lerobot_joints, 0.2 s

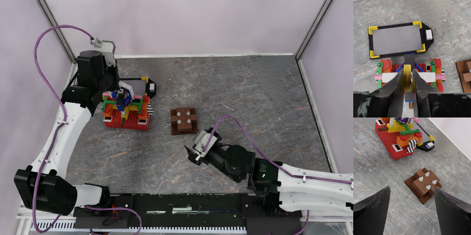R joints 74 51 32 10 26 -15, 164 -21 240, 67 73 -13, 73 -60 33, 60. L joints -10 75 74 -29 -3 -2, 387 246 282, 86 -10 -50, -12 -99 0, 9. Camera -172 6 956, 50 3 -86, 1 -100 -3
{"right_j1.pos": 74.4, "right_j2.pos": 50.9, "right_j3.pos": 32.1, "right_j4.pos": 9.6, "right_j5.pos": 26.4, "right_j6.pos": -15.1, "right_grip.pos": 71, "left_j1.pos": -9.7, "left_j2.pos": 75.2, "left_j3.pos": 73.8, "left_j4.pos": -28.7, "left_j5.pos": -2.6, "left_j6.pos": -1.6, "left_grip.pos": 10}

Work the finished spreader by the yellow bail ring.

{"right_j1.pos": 74.4, "right_j2.pos": 50.9, "right_j3.pos": 32.1, "right_j4.pos": 9.6, "right_j5.pos": 26.4, "right_j6.pos": -15.1, "right_grip.pos": 72, "left_j1.pos": -9.8, "left_j2.pos": 74.2, "left_j3.pos": 68.5, "left_j4.pos": -23.0, "left_j5.pos": -3.0, "left_j6.pos": -1.0, "left_grip.pos": 0}
